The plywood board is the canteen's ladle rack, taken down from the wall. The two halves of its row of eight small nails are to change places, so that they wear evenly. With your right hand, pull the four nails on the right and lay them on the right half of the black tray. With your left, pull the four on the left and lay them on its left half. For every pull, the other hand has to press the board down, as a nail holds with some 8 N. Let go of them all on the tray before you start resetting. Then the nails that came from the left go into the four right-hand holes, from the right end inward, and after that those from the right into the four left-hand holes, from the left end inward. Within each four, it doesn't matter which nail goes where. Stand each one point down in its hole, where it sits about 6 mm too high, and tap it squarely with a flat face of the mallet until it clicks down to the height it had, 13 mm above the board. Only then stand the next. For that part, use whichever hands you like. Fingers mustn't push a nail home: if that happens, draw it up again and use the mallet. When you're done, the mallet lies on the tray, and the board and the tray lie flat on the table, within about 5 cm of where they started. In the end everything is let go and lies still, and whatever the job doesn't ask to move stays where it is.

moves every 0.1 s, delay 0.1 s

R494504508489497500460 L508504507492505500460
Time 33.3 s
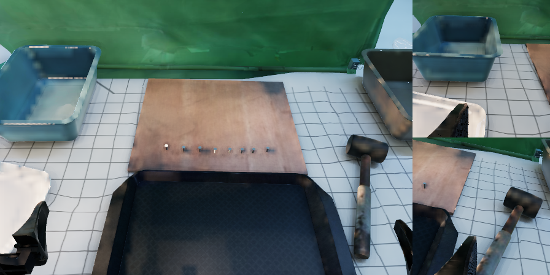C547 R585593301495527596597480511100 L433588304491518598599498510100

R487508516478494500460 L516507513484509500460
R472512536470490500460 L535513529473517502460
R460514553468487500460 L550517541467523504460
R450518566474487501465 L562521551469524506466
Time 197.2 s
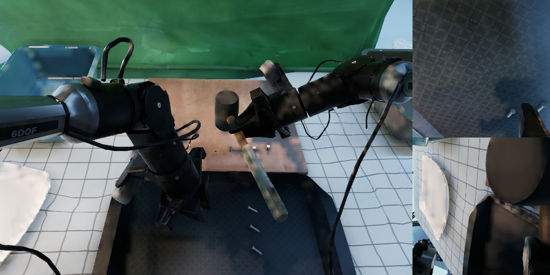C547 R523604356417556504556582514019 L501615315532593483537504593017

R579496508503516501490 L564518478500519499500
R575497507504516501490 L548513484501514499500
R571497506504515501490 L535509488501510499500
R553497504504511501490 L518504493501506499500
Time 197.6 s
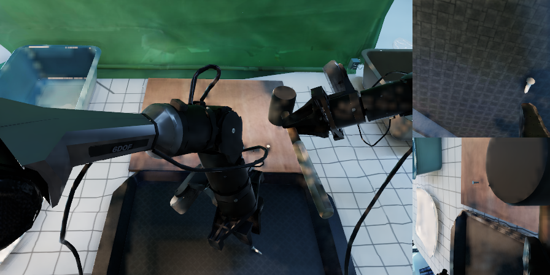C547 R549604359419555521558582506019 L521621309529593476555504584017

R537496502503508501490 L508501496501503500500
R517495500502504501490 L503500498
R505495498 L502500499
R498495497 L501500498
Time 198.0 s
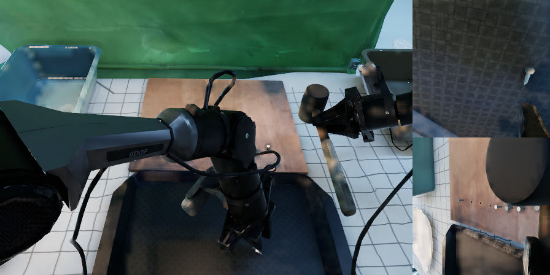C547 R562604360422555530558581502019 L524621308528593476557504582017

R498495497
R498495497
R498496498
R499496498
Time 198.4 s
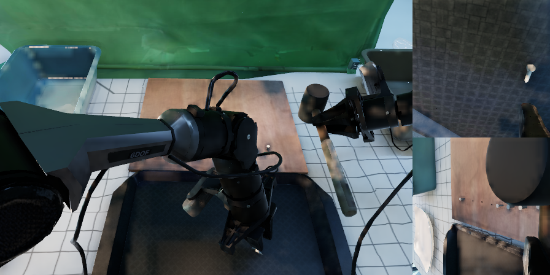C547 R562604360421555529558582503019 L524621307528593476558504582017

R499498499
hold
hold
hold
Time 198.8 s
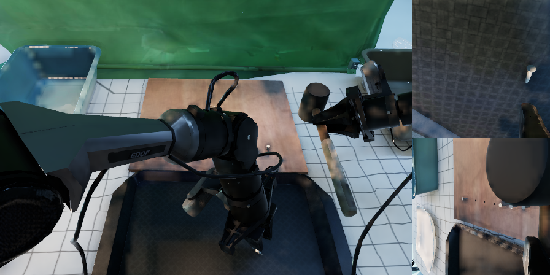C547 R562603359421554530557582503019 L524622307528593476558504582016

L500504501
L499507501
L498515501
L496522502
L496524502
L498522504500500499500
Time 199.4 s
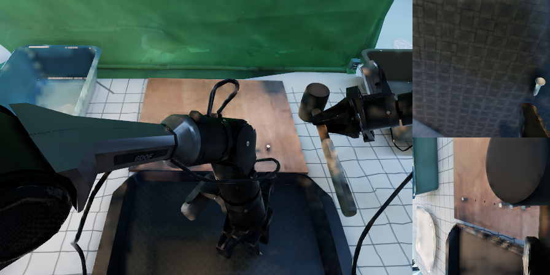C547 R562603359421554530557582503019 L523626307526593475559505581016

L499516504
L500511504
L500506503
L500504503
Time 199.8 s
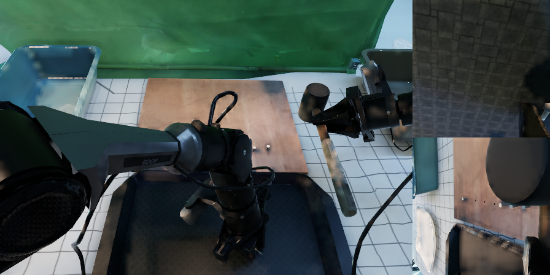C547 R562603359421554530557582503019 L522630307526593474560506580016

L500503503
L500503502
L500503502
L500502502
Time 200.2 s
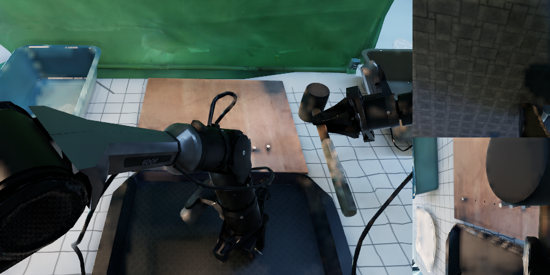C547 R562603359421554530557582503019 L522630307526593475559505580016

L500502502
L500502501
L499502501
L499502501
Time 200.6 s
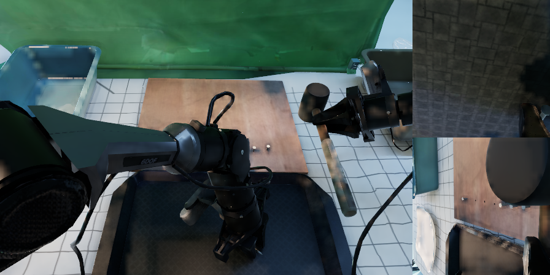C547 R562603359421554530557582503019 L522630307527593475559505581016

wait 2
L500501501501500500495
L499501501501500500495
L500501501500500500494
L500501501500500500495
L500501501500500500495
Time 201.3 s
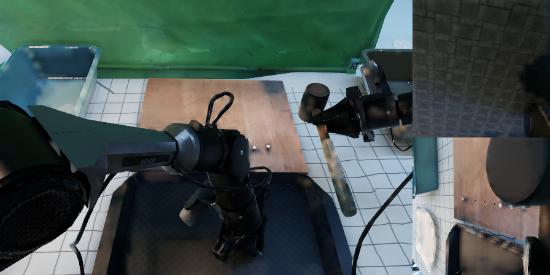C547 R562603359421554530557582503019 L522630307528593475558505581010

L500501500500500500495
L500501500500500500495
L500501500500500500495
L500497500500500500506
L500493500
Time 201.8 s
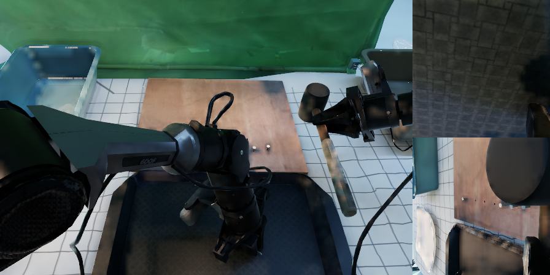C547 R562603359421554530557582503019 L522630307528593475558505581006

L497484504505503499500
L494476508509505497500
L484472521523514495500
L477469531534521492500
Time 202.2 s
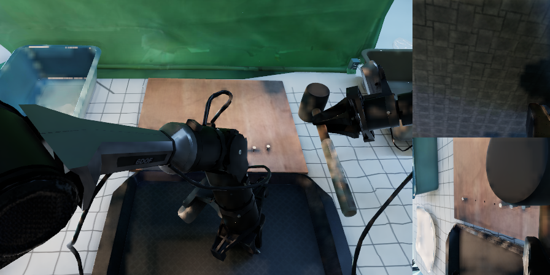C547 R562603359421554530557582503019 L521629309528594479561500579006

L470472541545528493500
L467474547551532495500
L466475549553534501500
L467474550554535505500
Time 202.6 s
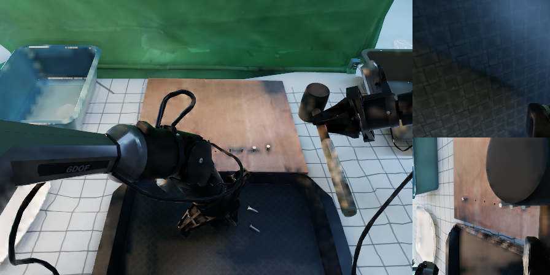C547 R562603359421554530557582503019 L510624321532594514580466550006

L468473550553534510500
L468472550553533513500
L471472547549529515500
L480475533536520512500
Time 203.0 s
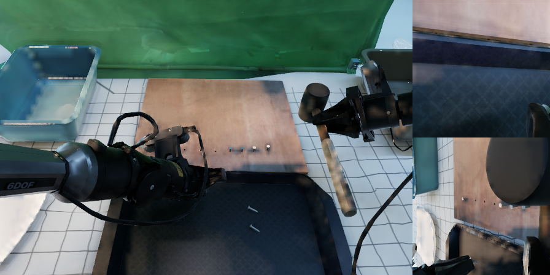C547 R562603359421554530557582503019 L498620337534580550593464495006

L479474535537518514500
L478480536534514514500
L478486539533513515500
L486500533523509512500
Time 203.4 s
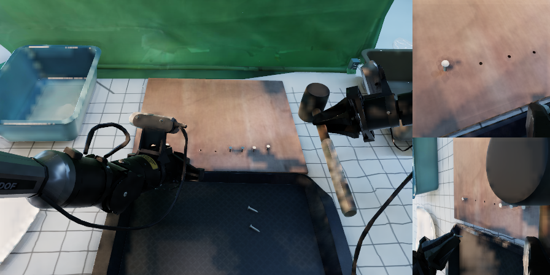C547 R562603359421554530557582503019 L490615348534562571593488466006

L493511527513505507500
L498511519506502502500
L501506515504500500500
L504497511503500499500
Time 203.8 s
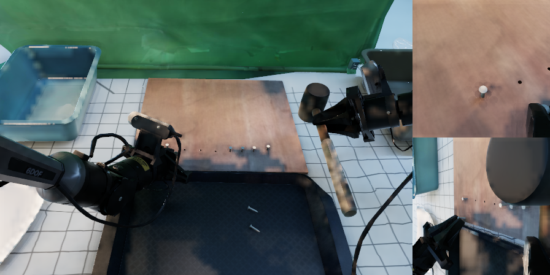C547 R562603359421554530557582503019 L485621355532555577592502460006

L505492508503500498500
L504490506502500498500
L504490506
L504490505
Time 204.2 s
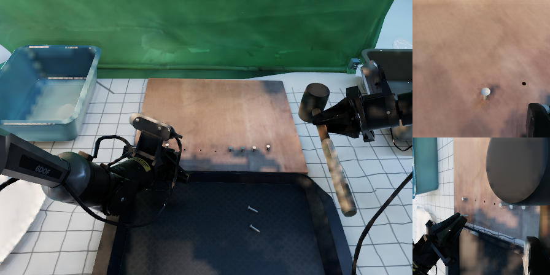C547 R562603359421554530557582503019 L485622356533555577592502460006

L504490505
L503492504
L502494502
L501496500
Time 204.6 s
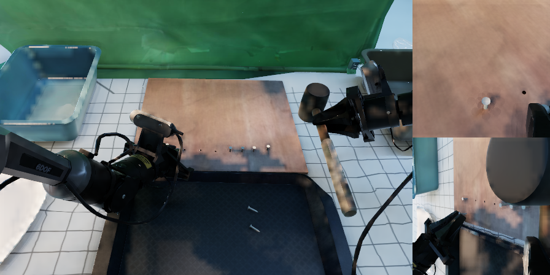C547 R562603359421554530557582503019 L486621358533553578592502460006

L500497499
L500498499
hold
hold
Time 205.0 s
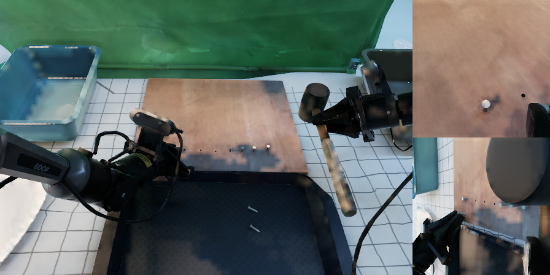C547 R562603359421554530557582503019 L486620358533553578592502460006

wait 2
L501502503
L502503506
L505506513
L506512518500499500500
L504517517
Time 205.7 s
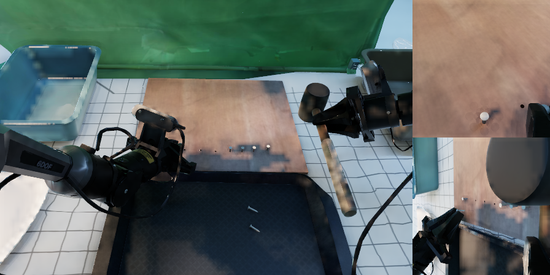C547 R562603359421554530557582503019 L488619360534552579591502460006

L503519513
L501516508
L500513506
L499509505
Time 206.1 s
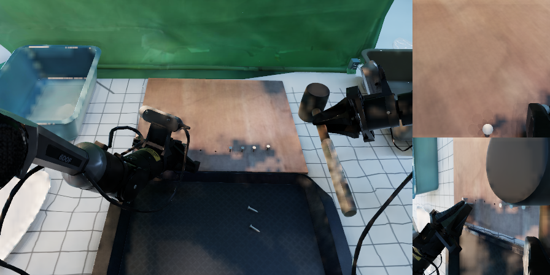C547 R562603359421554530557582503019 L489624364533553578592502460006

L499506504
L499506502
L499506502
L499506502
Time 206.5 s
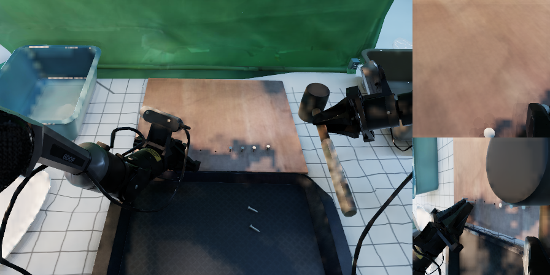C547 R562603359421554530557582503019 L489624364533552578592502460006

L499506501
L498506500
L498505499
L499504499
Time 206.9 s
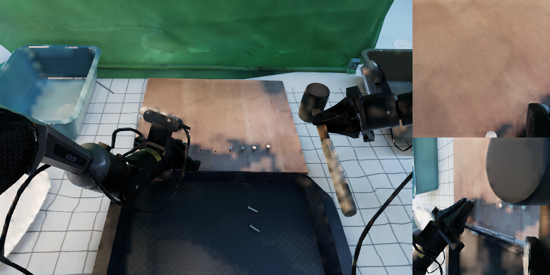C547 R562603359421554530557582503019 L489625365533552579592502460006

L499503498
L499503498
L499503498
L499502498
L499502499
L499502499
L499502499
L499502499
L499502499
L499502499
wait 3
L500501499499500501514
L500501499499500501509
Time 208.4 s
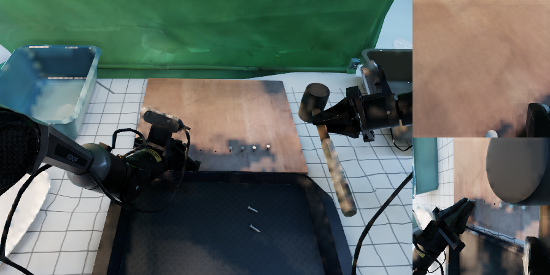C547 R562603359421554530557582503019 L489626365533552579592502460009

hold
L502495503
L502493504503500499500
L502493504
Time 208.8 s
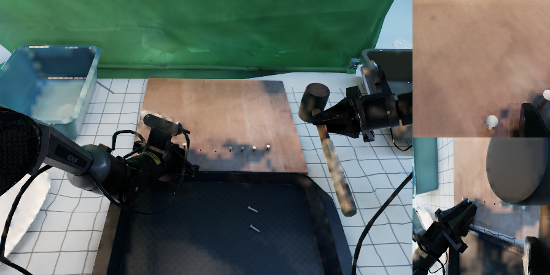C547 R562603359421554530557582503019 L488628364532555577592502460016

L502493504
L501490502
L500487499
L496478492
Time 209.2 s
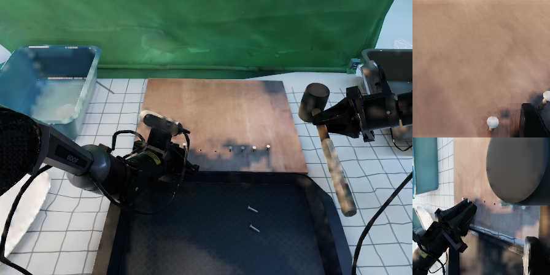C547 R562603359421554530557582503019 L488627364532554577592502460016

L492471484
L491473481
L491479482
L494489488
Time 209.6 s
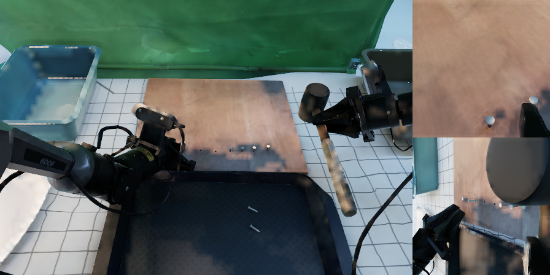C547 R562603359421554530557582503019 L487619360533552579592502460016

L497495493
L499499496
L499499497
L499499497
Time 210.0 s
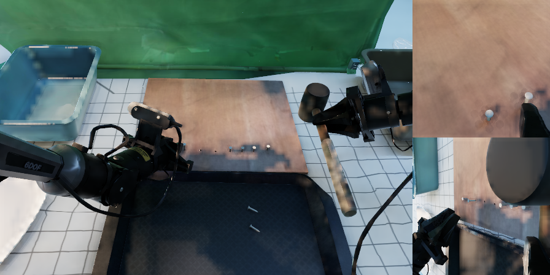C547 R562603359421554530557582503019 L486617359533552579592502460016

L499499497
L499499497
L500500498
hold
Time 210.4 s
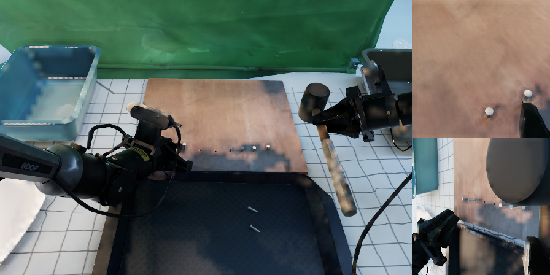C547 R562603359421554530557582503019 L485617358533553579592502460016

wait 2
R491500499500498500490 L500497498497498497500
R481499497499496500490 L500495496494495495500
R458498494498491500490 L499493489484487488500
R438497492497487500490 L499492483475481481500
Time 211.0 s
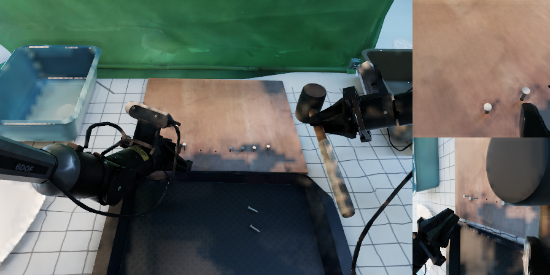C547 R558603359420554527557582504019 L485616357532555577593498463016

R423496491498485499490 L498492478467473475500
R418498491499484499490 L498493476463468472500
R417501491499484499490 L498495474461464472500
R417502491499484499490 L499496473459461472500
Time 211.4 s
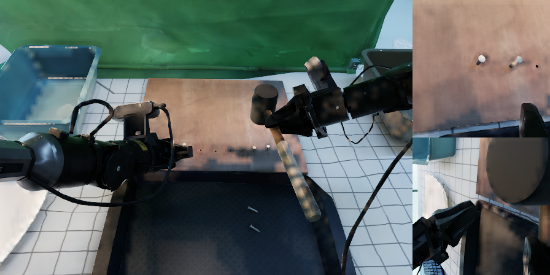C547 R533601355416553512555583513019 L484614349527572563594467498016

R420502492500486499490 L498495473458459475500
R423502493501488499490 L497495472458459477500
R441502496502492499490 L496494472456457480500
R458502500502495499490 L496494472454456481500
